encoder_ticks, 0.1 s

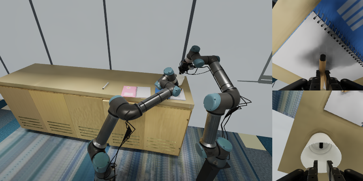R joints 88 -80 54 -89 -87 -6, 636 -348 151, 42 4 -91, -9 100 0, 22. L joints 23 -58 46 -113 -88 -2, 462 -246 37, 25 -51 -82, 90 44 0, 12. Camera -566 325 719, 84 -13 -52, -15 -99 1
3054,1142,2664,1032,1055,1981,22,2314,1390,2575,758,1042,2023,12

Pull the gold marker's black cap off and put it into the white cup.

3054,1142,2664,1032,1055,1981,22,2314,1390,2582,751,1043,2022,0
